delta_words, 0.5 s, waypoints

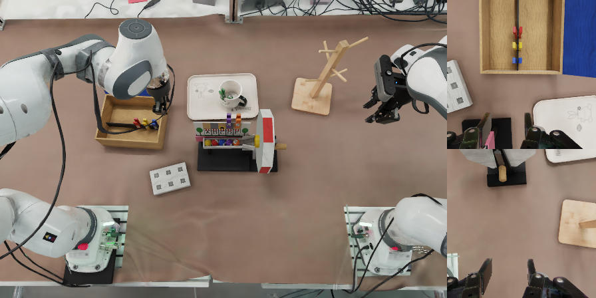R 437 741 370, -22 97 -5, 8 7 99, 45. L -208 810 436, -4 100 -1, 5 2 100, 42. Camera 1046, -1 95 32, 100 1 0

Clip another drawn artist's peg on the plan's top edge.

R right 0 close 1 L left 83 down 107 away 12 tipaway 1 cw 1 tipright 2 open 1
